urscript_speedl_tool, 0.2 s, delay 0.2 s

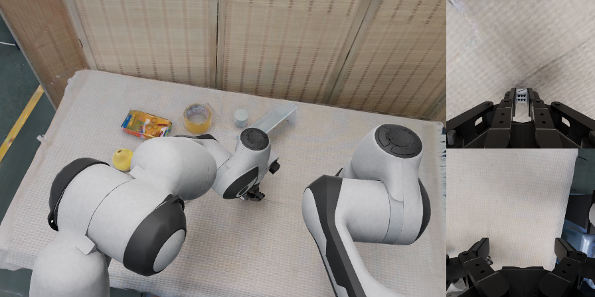R 274 802 287, 1 100 0, -8 0 -100, 85. L 89 1078 450, 0 100 0, 68 0 -74, 15. Camera 1116, 2 87 49, 100 -2 0

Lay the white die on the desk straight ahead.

speedl(in_tool([0.000, 0.000, 0.000, 0.00, 0.00, 0.00]), a=5) # right
rq_move(0) # right
speedl(in_tool([-0.001, 0.000, 0.013, 0.00, 0.00, 0.00]), a=5) # left
rq_move(255) # left
